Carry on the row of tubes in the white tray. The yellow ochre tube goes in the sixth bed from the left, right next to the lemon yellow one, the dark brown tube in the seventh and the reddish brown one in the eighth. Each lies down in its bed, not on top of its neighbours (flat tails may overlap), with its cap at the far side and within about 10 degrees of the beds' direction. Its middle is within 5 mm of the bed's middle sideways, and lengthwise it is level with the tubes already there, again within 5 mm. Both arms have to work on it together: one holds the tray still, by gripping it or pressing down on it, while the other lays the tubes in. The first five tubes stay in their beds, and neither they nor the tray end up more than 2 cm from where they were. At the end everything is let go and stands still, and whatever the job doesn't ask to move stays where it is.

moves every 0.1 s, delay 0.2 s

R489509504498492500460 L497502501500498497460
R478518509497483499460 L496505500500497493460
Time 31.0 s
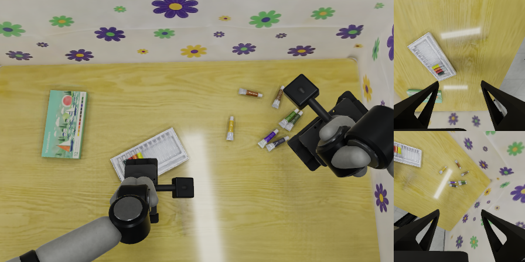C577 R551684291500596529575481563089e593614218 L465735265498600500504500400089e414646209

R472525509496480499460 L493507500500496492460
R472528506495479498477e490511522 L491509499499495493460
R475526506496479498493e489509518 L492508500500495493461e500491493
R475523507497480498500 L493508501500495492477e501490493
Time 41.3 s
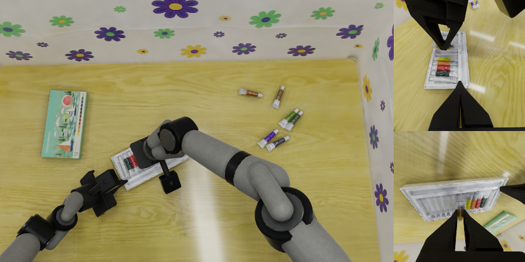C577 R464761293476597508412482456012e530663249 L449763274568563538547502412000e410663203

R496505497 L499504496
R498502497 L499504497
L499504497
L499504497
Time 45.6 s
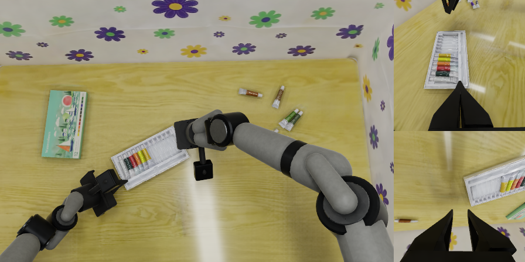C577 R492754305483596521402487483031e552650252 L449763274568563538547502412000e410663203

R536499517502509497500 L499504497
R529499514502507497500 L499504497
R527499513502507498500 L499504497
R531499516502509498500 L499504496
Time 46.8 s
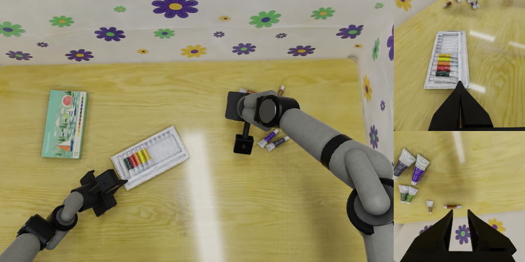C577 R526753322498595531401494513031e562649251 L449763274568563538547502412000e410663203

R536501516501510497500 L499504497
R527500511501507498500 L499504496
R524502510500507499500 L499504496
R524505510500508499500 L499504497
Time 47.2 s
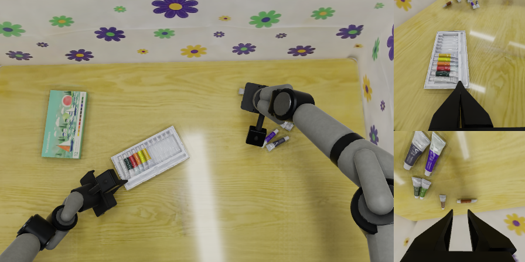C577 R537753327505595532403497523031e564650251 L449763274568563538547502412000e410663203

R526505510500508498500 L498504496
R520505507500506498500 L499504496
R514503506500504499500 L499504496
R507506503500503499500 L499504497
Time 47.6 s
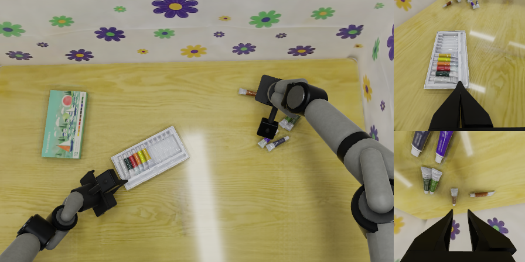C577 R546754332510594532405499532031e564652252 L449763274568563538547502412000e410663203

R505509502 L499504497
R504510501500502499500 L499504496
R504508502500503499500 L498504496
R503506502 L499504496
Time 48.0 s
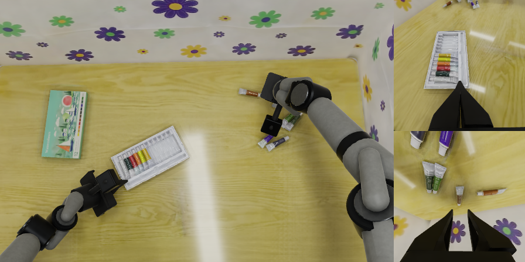C577 R550756333512594532407500536031e563655252 L449763274568563538547502412000e410663203

R504506502501502499500 L499504496
R504507501501503499500 L499504496
R503505501 L499504496
R502502501 L499504497
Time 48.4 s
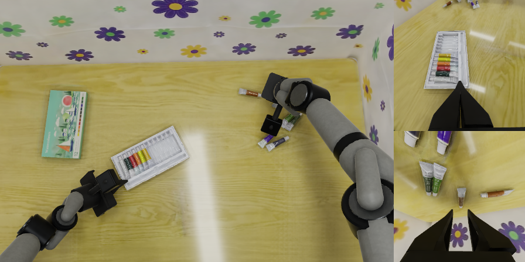C577 R551759334514594531408501538031e562657252 L449763274568563538547502412000e410663203

L499504497
L499504496
L498504496
L499504496
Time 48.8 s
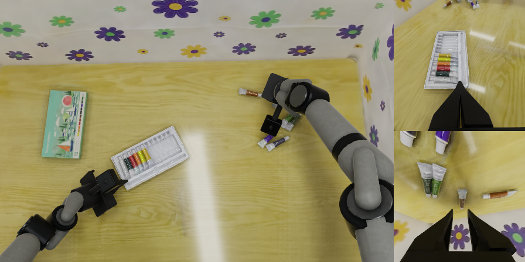C577 R552760334514594531408501539031e562659252 L449763274568563538547502412000e410663203

L499504496
L499504496
L499504496
R499506501 L499504496
R497510501 L498504496
R495510499 L499504496
R495509498 L499504496
R497507500 L499504497
R498508500 L499504496
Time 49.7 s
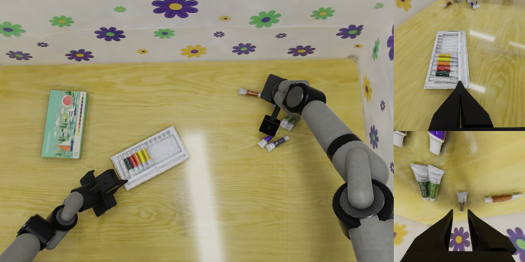C577 R552763334516594532408502540031e560661253 L449763274568563538547502412000e410663203

R496507499 L499504496
R496508498 L499504496
R496508499 L499504496
R497505499499498502477 L499504496
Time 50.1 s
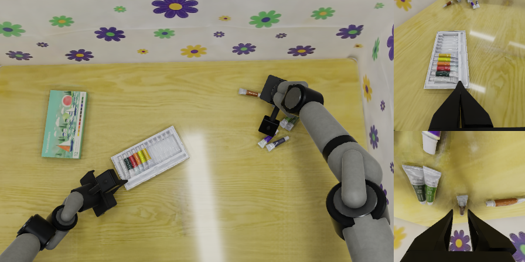C577 R552765335516593532409502540031e558664253 L449763274568563538547502412000e410663203

R496502498499498502477 L499504496
R498501499500499501488 L498504497
L499504496
L499504496
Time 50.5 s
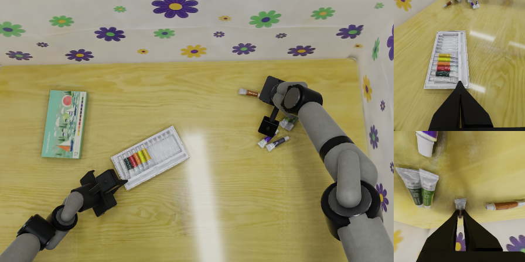C577 R551767335515594532408501539011e557665253 L449763274568563538547502412000e410663203

R498501499 L499504496
R498501499500500500505 L499504496
L499504496
L499504496
L499504496
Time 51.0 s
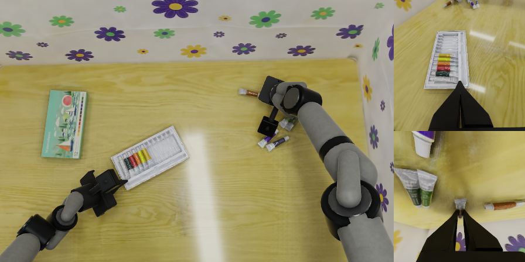C577 R551767335515594532408501539011e557665253 L449763274568563538547502412000e410663203

L499504496
L499504496
L499504496
L499504496
R499486499500498501500 L499504496
R498472499500496501500 L499504496
R486462496501492501500 L499504496
R476457494503489501500 L499504496
R469472490503489502500 L499504496
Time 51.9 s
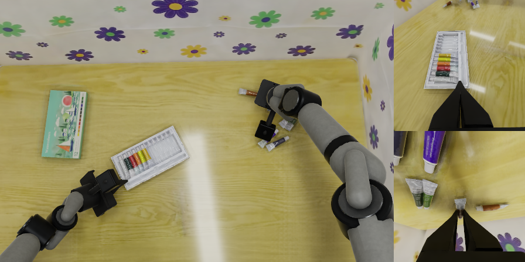C577 R546763331510595531406499534011e560660252 L449763274568563538547502412000e410663203

R468485491503491502500 L499504496
R470492491502492502500 L499504496
R479495494501495501500 L499504496
R477493496502494502500 L499504496
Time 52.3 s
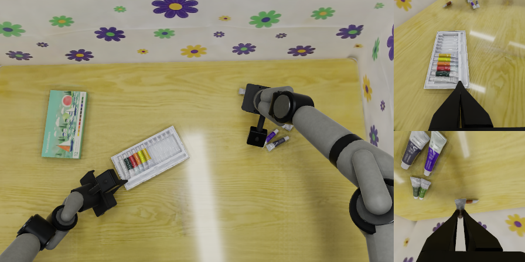C577 R534755326503594533402497520011e563650251 L449763274568563538547502412000e410663203

R471494493502492502500 L499504496
R466495489502491502500 L499504496
R475495494502494501500 L499504496
R477495495502493501500 L499504496
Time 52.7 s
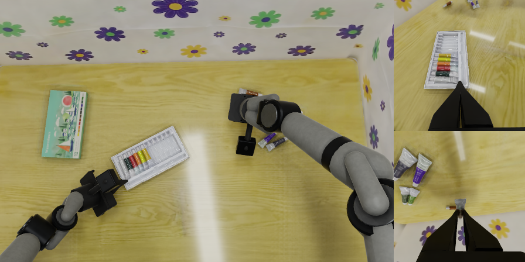C577 R524755321498594533401494511011e562649251 L449763274568563538547502412000e410663203

R473495494502492501500 L499504496
R467495491502491502500 L499504496
R472495493502493502500 L499504496
R475495494502493501500 L499504496
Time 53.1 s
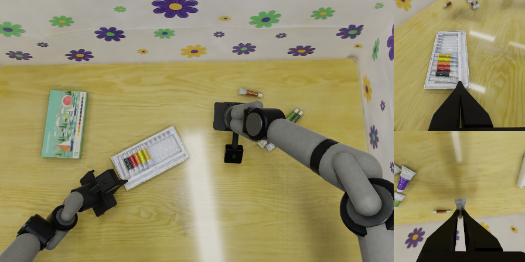C577 R513755316492594532400491502011e559648251 L449763274568563538547502412000e410663203

R473495493502492501500 L499504496
R467495490502490502500 L499504496
R473496492502492502500 L499504496
R475496493502493502500 L499504496
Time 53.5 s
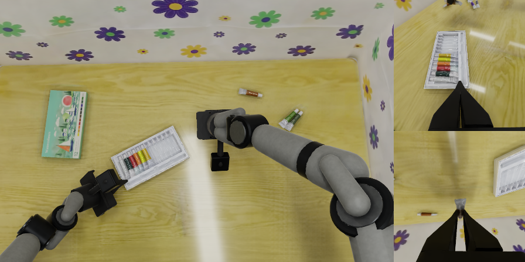C577 R502754311487594532401489491011e555648252 L449763274568563538547502412000e410663203

R472496493502492502500 L499504496
R466496490501491502500 L499504496
R473496492501493501500 L499504496
R475497493501493501500 L499504496
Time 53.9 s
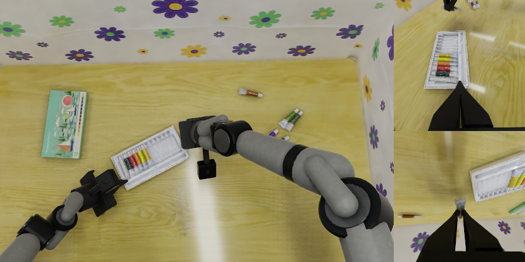C577 R491754306481593530403486481011e551648252 L449763274568563538547502412000e410663203

R471498491501492502500 L499504496
R464498488500491503500 L499504496
R471497490500493503500 L499504496
R474501492500494502500 L499504496
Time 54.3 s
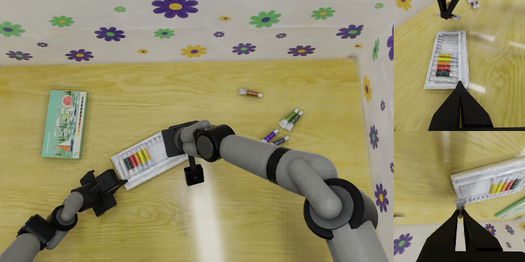C577 R480754302477593528406485471011e546650252 L449763274568563538547502412000e410663203

R475505494501493502500 L499504496
R473505492500493502500 L499504496
R475504490499494502500e482507496 L499504496
R484501495500496502500 L499504496
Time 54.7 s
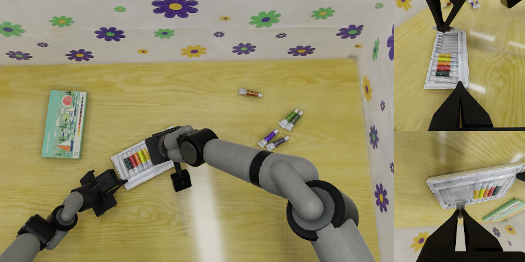C577 R470756298472593525409483462011e540653251 L449763275568563538547502412000e410663203

R492505499501497501500 L499504496
R496509501 L499504496
R499510502501498500500 L499504496
R496507500 L499504496
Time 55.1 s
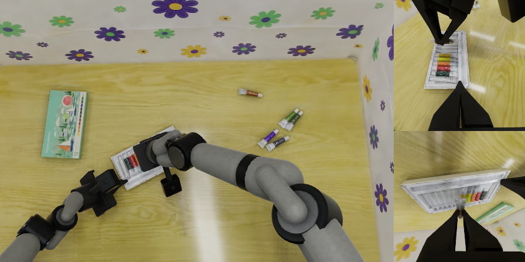C577 R464758295469592523411480458011e536655250 L449763275568563538547502412000e410663203

R496506500500498500500 L499504496
R498506501 L499504496
R498506501501498500500 L499504496
R498506502 L499504496
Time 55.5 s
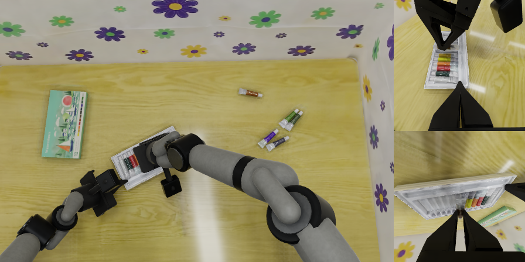C577 R463761294468592522412480456011e534659250 L449763275568563538547502412000e410663203

R499502502 L499504496
R499500502 L499504496
R500499503 L499504496
R500499503 L499504496
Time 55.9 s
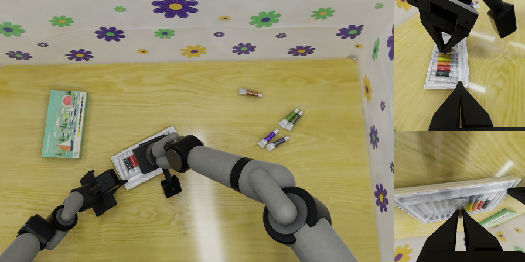C577 R463763294468592522413480455011e533660250 L449763275568563538547502412000e410663203

R500499503 L499504496
R500499503 L499504496
R500499502 L499504496
L499504496
L499504496
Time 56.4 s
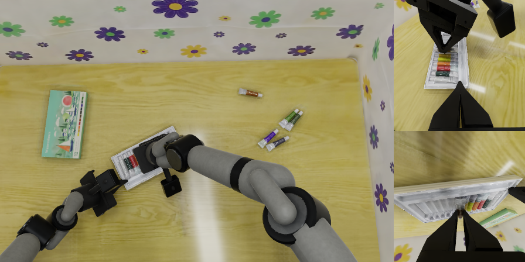C577 R463763295468592522413480455011e533660250 L449763275568563538547502412000e410663203

R500499501500499501514 L499504496
R500499501500499501508 L499504496
L499504496
L499504496
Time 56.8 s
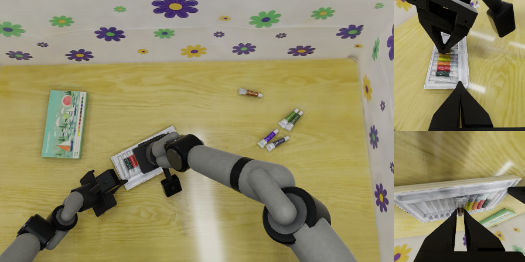C577 R462763295467592522414480454017e533660250 L449763275568563538547502412000e410663203

L499504496
L499504496
R505490499499506499500 L499504496
R509480497499512499500 L499504496
R516477505499517499505 L498504496
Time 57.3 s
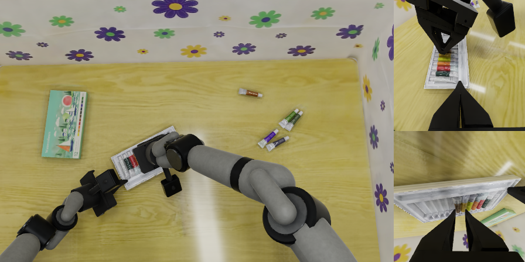C577 R463763294467592521413480455020e534659250 L449763275568563538547502412000e410663203

R523480513499520498505 L499504496
R528487517499521498500 L499504496
R527490517499521498500 L499504496
R526494516498521498500 L499504496
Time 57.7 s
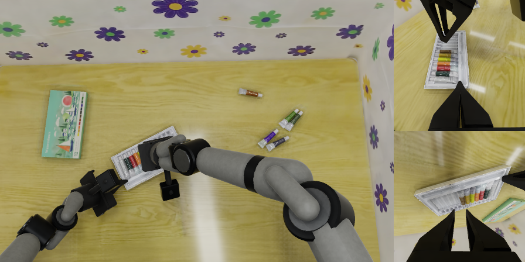C577 R469756294474593525405480477023e540653251 L449763275568563538547502412000e410663203

R525495516498520499500 L499504496
R525497516498520499500 L499504496
R525498516498520499500 L499504496
R524499516498520500500 L499504496
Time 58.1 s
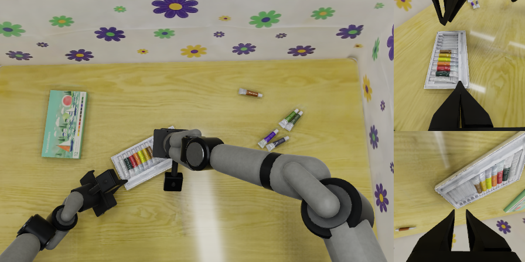C577 R479754300484594529402482505023e546650252 L449763275568563538547502412000e410663203

R525500515497521500500 L499504496
R525500514497521500500 L499504496
R525501513497521500500 L499504496
R525502513497521500500 L499504496
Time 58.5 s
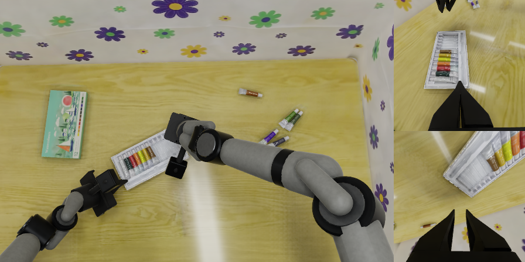C577 R489753308493595530407482533023e550650252 L449763275568563538547502412000e410663203

R525502514497520500500 L499504496
R525502514497520501500e502502500 L499504496
R526501514497521501500e501502500 L499504496
R524500514497521501500 L499504496
